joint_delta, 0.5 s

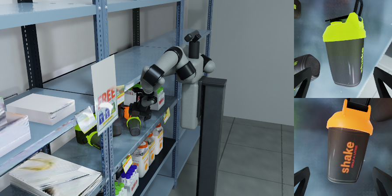R joints -24 63 -50 -140 55 56 19, 356 -94 92, 40 30 -87, 74 -67 11, 89. L joints -55 76 -93 -141 34 40 16, 281 129 107, 45 -24 -86, -85 -42 -32, 89. Camera -406 1679 850, 35 -87 -34, -93 -37 0

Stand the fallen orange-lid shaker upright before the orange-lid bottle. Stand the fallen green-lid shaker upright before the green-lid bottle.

R476477520566606439501500 L491478492531569445526500
